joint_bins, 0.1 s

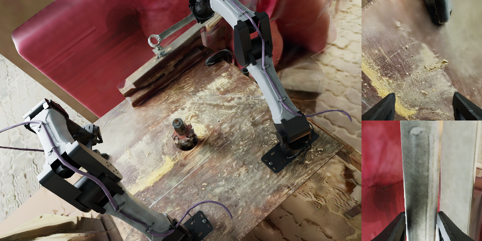R joints -13 149 150 -45 -6 82, 651 -367 166, 72 -7 -69, -69 2 -72, 28. L joints 9 119 110 -82 1 -53, 391 287 143, -2 -2 -100, 88 -47 -1, 54. Camera -88 85 751, 51 -12 -85, -57 -78 -24

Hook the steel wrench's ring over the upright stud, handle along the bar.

128 131 131 126 128 128 0 128 128 128 128 128 128 159
